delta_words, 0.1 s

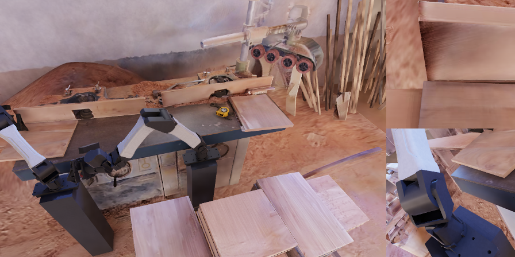R -531 835 561, -94 28 19, 32 52 79, 74. L -1040 906 932, -1 67 74, 99 -11 11, 73. Camera 927, 0 69 72, 100 0 0

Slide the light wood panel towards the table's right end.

R left 7 down 20 near 3 tipnear 3 cw 2 tipleft 1 close 1 L right 40 down 18 near 8 tipnear 5 cw 2 tipright 5 close 1
